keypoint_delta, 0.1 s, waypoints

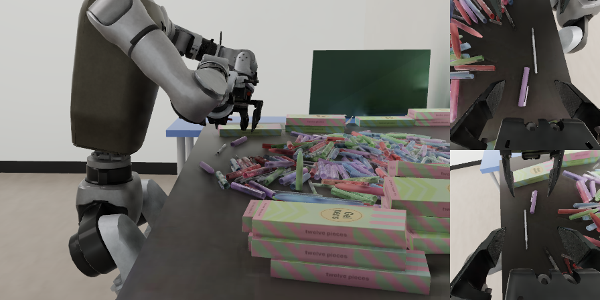R -5 193 1132, 13 58 80, 97 9 -22, 82. L 20 212 1234, -16 83 -53, -97 -3 26, 82. Camera 258, 0 22 98, 100 1 0

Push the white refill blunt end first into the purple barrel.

R491509502500524483502509490 L502496500505501500505498500
